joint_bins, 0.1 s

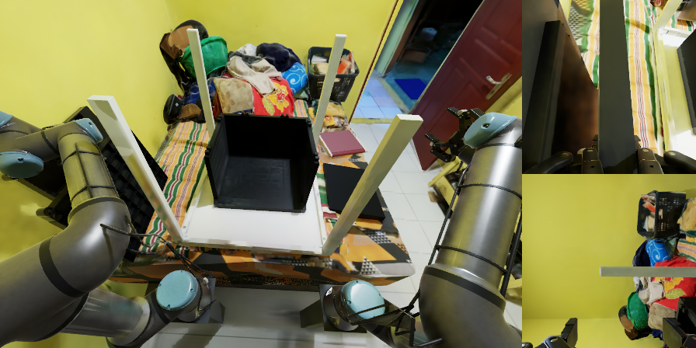R joints -122 -76 -84 -200 220 -269, 410 -474 627, 95 31 1, 1 0 -100, 88. L joints 131 -88 88 -102 -110 -145, 391 706 368, 36 -14 -92, 5 -99 16, 32. Camera -117 41 974, 64 1 -77, 5 -100 2

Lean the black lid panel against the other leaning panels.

128 128 128 128 128 128 254 128 128 128 127 128 128 0
